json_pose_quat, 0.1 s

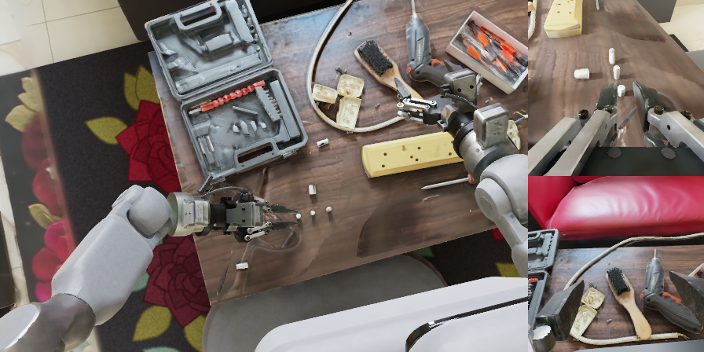R 419 -216 194, 80 11 -59, 14 -99 0, 88. L 234 41 28, -16 -87 -46, -98 20 -3, 19. Camera 150 118 1274, 14 -3 -99, -22 -98 0
{"right": {"position": [0.419, -0.216, 0.194], "rotation": [0.031, -0.889, -0.064, -0.452], "gripper": 0.088}, "left": {"position": [0.234, 0.041, 0.028], "rotation": [0.393, 0.537, -0.666, 0.337], "gripper": 0.019}}

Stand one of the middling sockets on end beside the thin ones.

{"left": {"position": [0.237, 0.042, 0.055], "rotation": [0.351, 0.503, -0.722, 0.321]}}
